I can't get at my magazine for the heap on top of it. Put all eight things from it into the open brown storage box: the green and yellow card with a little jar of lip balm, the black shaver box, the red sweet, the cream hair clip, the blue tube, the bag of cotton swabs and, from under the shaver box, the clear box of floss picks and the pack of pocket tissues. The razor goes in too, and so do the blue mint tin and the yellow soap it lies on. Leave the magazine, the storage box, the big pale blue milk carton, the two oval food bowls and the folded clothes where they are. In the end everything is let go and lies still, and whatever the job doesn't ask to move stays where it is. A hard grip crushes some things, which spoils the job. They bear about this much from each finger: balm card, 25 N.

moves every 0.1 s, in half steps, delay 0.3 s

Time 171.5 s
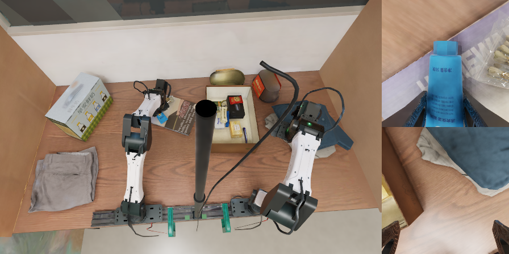C562 R596706343517592536590501456093 L447752404478593529581501559036

L500496497
L500496497
hold
L500496500
L500496500
L502482504500502500500
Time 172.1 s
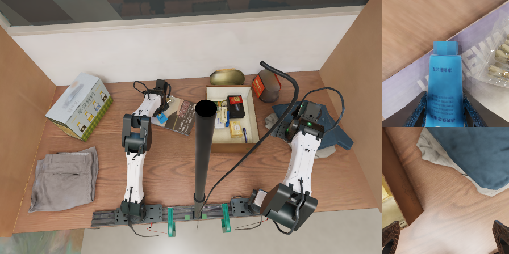C562 R596706343517592536590501456093 L447752404478593529581501559036

L502466507
L510434503504510501500
L518402506509516502500
L537374498512528501500
L553366490513540503500
L577382486512550501500
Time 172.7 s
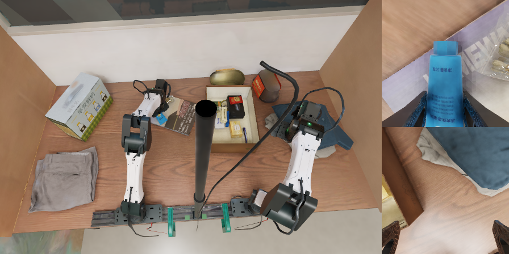C562 R596706343517592536590501456093 L446750402477594527581503558036

L585410475506554502500
L587444466500556503500
L584464464499556504500
L583470465498556503500
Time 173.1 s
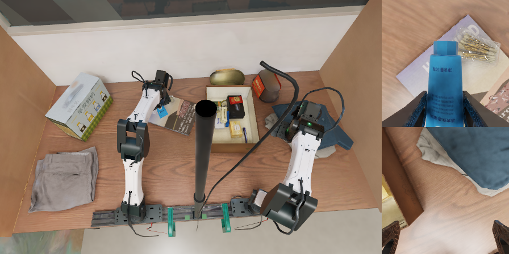C562 R596706343517592536590501456093 L454728401482590539590499543036

L586466470500556503500
L559476482502540501500
L562478479500542500500
L566480477500546500500
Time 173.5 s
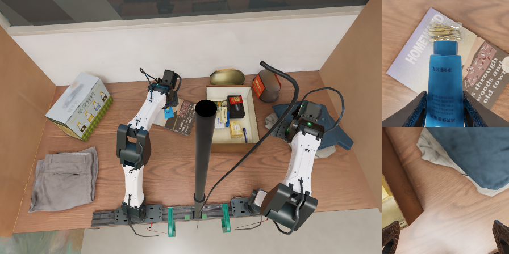C562 R596706343517592536590501456093 L467720395492590543598500518036

L579476473500552500500
L589472467501556498500
L590474466500558497500
L587476463498558499500
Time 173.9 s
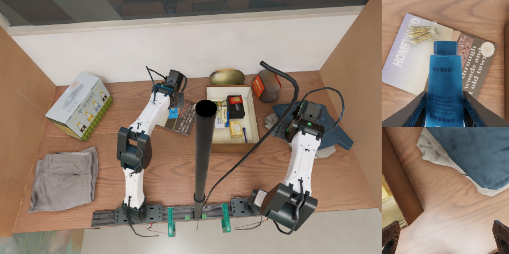C562 R596706343517592536590501456093 L476716392500589545600501498036

L587476466501558498500
L592470470504558495500
L596464471506558495500
L596462471508558493500
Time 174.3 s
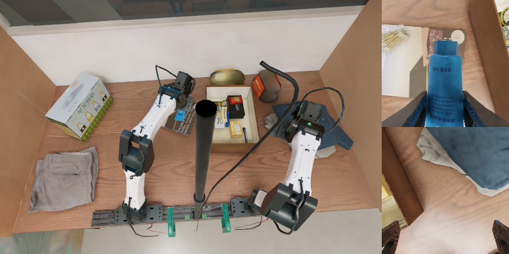C562 R596706343517592536590501456093 L487713387511590543597501475036

L599464470509558492500
L599470470509558492500
L602474470510558490500
L603480471509558489500
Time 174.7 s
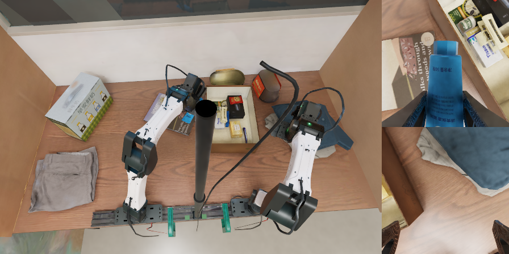C562 R596706343517592536590501456093 L501711381523589538585501447036

L606490471509558489500
L608496475508558486500
L606518474504558488500
L606532471501560488500
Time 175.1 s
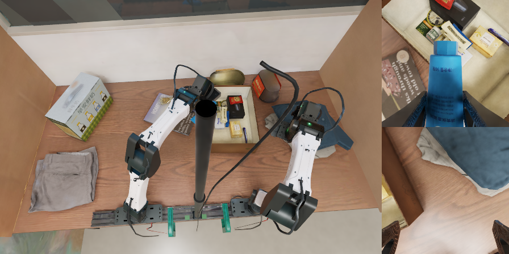C562 R596706343517592536590501456093 L513708376534587535570501428036

L600546469499558492500
L597554466497558490500
L571542477496544492500
L559554480494540495500
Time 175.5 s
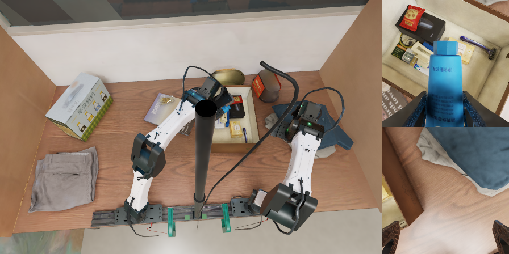C562 R596706343517592536590501456093 L528707371548584526546501411036

L553566478492540497500
L548574474490540500500
L542590469486538505500
L536594473487534507500
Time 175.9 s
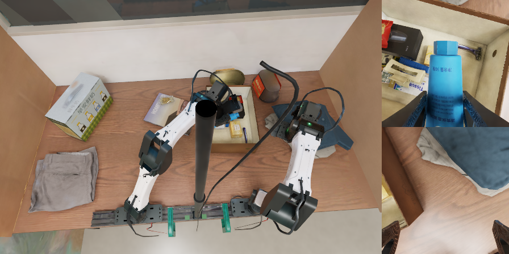C562 R596706343517592536590501456093 L537714367554583514527499404036

L532598474487532507500
L527572481490524503500
L523574480492520504500
L519574482491516505500
